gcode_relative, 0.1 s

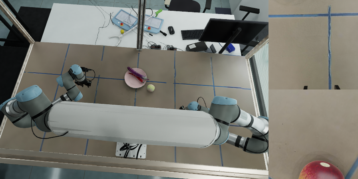R 253 -463 41, 0 0 -100, -85 -52 0, 75. L 414 447 212, 0 0 -100, -1 -100 0, 49. Camera -165 -14 1645, 37 2 -93, 7 -100 1

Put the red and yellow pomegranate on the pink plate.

T1 G91 G1 X-0.1 Y-0.1 Z2.8 A0.0 B0.0 C0.0 S35.1
T2 G91 G1 X0.0 Y0.0 Z0.0 A0.0 B0.0 C0.0 S48.4
